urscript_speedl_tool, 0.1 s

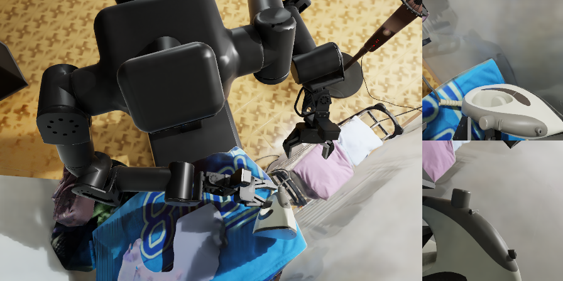R 196 832 -8, 95 23 -19, -13 -25 -96, 44. L 298 805 100, -1 59 -81, -100 0 1, 107. Camera 938, 0 98 20, 100 0 0

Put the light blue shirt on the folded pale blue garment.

speedl(in_tool([-0.004, -0.002, -0.060, 0.00, 0.00, 0.00]), a=5) # right
rq_move(148) # right
speedl(in_tool([0.022, -0.001, 0.002, 0.02, 0.06, -0.04]), a=5) # left
rq_move(0) # left
